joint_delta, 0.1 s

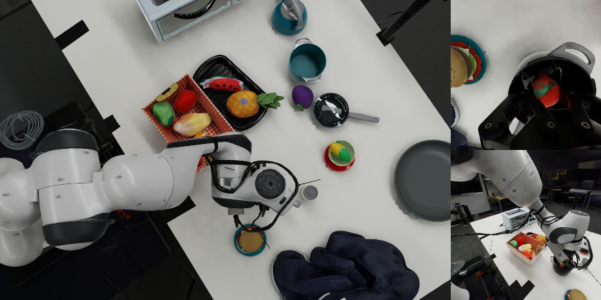R joints -17 30 -10 -114 9 144 -4, 545 -280 52, 1 0 -100, 50 87 0, 44. Camera 440 -251 1375, 6 9 -99, 84 -55 0

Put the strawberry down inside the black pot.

R501494499495499497501461
